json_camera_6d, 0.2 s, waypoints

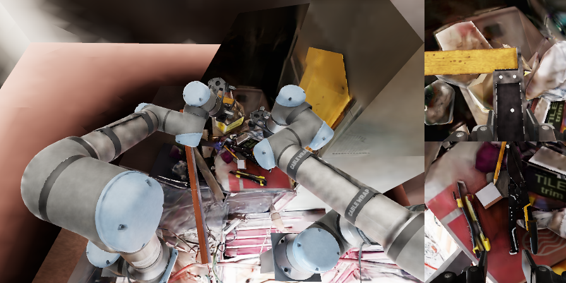R 209 42 928, -7 57 82, 53 -68 51, 42. L 45 -117 983, 31 8 95, 89 32 -32, 39. Camera 960, 0 -51 -86
{"right": {"position": [0.209, 0.042, 0.928], "rotation": [-0.845, -0.469, 0.255, 0.530, -0.677, 0.511], "gripper": 0.042}, "left": {"position": [0.045, -0.117, 0.983], "rotation": [0.332, -0.943, -0.024, 0.892, 0.322, -0.317], "gripper": 0.039}}

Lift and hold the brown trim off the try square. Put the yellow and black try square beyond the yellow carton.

{"right": {"position": [0.211, 0.114, 0.935], "rotation": [-0.936, -0.339, 0.094, 0.332, -0.765, 0.552], "gripper": 0.042}, "left": {"position": [0.107, -0.201, 1.027], "rotation": [0.210, -0.978, -0.012, 0.955, 0.208, -0.212], "gripper": 0.000}}
